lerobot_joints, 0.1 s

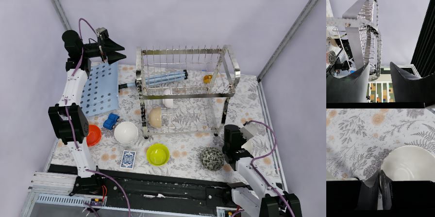R joints 12 61 22 -3 39 38, 280 -339 77, 71 -50 -50, -64 -76 -14, 6. L joints 9 116 110 20 84 -107, 461 209 412, 27 -96 3, 3 4 100, 38. Camera -123 6 954, 52 2 -85, 8 -100 2
{"right_j1.pos": 11.5, "right_j2.pos": 60.9, "right_j3.pos": 22.3, "right_j4.pos": -2.7, "right_j5.pos": 39.4, "right_j6.pos": 38.2, "right_grip.pos": 6, "left_j1.pos": 9.1, "left_j2.pos": 116.1, "left_j3.pos": 110.4, "left_j4.pos": 20.4, "left_j5.pos": 83.9, "left_j6.pos": -107.2, "left_grip.pos": 43}

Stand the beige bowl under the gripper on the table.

{"right_j1.pos": 11.3, "right_j2.pos": 61.5, "right_j3.pos": 21.4, "right_j4.pos": -3.4, "right_j5.pos": 37.5, "right_j6.pos": 39.5, "right_grip.pos": 0, "left_j1.pos": 8.5, "left_j2.pos": 115.2, "left_j3.pos": 109.8, "left_j4.pos": 22.1, "left_j5.pos": 84.4, "left_j6.pos": -107.7, "left_grip.pos": 44}
